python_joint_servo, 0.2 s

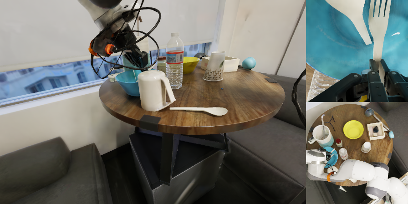R joints 18 37 21 -69 -38 85 127, 622 246 70, 2 -50 -87, 100 6 -2, 10. Camera 205 489 191, 74 -48 -48, -57 -82 -7
arm.servo_j([0.313, 0.639, 0.371, -1.211, -0.661, 1.482, 2.219])
arm.gripper.move(0.010)

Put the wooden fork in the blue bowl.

arm.servo_j([0.305, 0.632, 0.368, -1.247, -0.679, 1.527, 2.222])
arm.gripper.move(0.025)
